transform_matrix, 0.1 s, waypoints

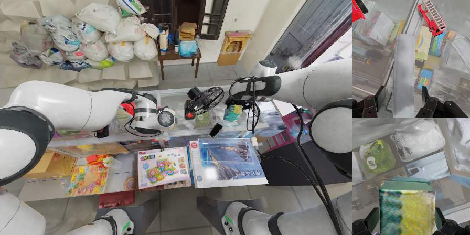R 587 -412 83, 0 0 -100, -31 -95 0, 89. L 514 77 13, 35 13 -93, 34 -94 -1, 63. Camera 152 -1 767, 50 -2 -87, -5 -100 0
right matrix: 0.950 -0.313 0.000 0.587 -0.313 -0.950 -0.003 -0.412 0.001 0.003 -1.000 0.083; gripper: 0.089
left matrix: 0.872 0.345 0.348 0.514 0.318 -0.939 0.134 0.077 0.373 -0.006 -0.928 0.013; gripper: 0.063

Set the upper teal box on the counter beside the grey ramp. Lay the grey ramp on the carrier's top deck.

right matrix: 0.954 -0.300 -0.003 0.588 -0.300 -0.954 -0.002 -0.411 -0.002 0.003 -1.000 0.083; gripper: 0.032
left matrix: 0.867 0.354 0.350 0.514 0.326 -0.935 0.138 0.077 0.376 -0.005 -0.926 0.013; gripper: 0.006
